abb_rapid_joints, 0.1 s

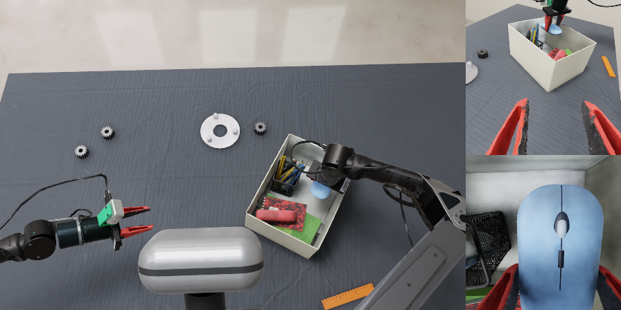R joints 33 125 -61 -18 -89 98, 422 -325 142, 14 -11 -99, -54 -84 1, 56. L joints -28 100 -34 -14 16 23, 302 158 286, 25 -91 -34, -95 -30 11, 39. Camera 27 -46 1208, 43 -2 -90, -5 -100 0
T_ROB_R: MoveAbsJ [33.0,124.8,-60.8,-18.4,-88.6,98.4], vmax, fine, tool0;
T_ROB_R: g_MoveTo 56.3;
T_ROB_L: MoveAbsJ [-27.6,100.2,-34.1,-13.9,15.7,23.3], vmax, fine, tool0;
T_ROB_L: g_MoveTo 39.0;

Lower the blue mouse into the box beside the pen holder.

T_ROB_R: MoveAbsJ [31.2,124.9,-61.4,-20.2,-87.2,98.7], vmax, fine, tool0;
T_ROB_R: g_MoveTo 15.1;
T_ROB_L: g_MoveTo 40.0;
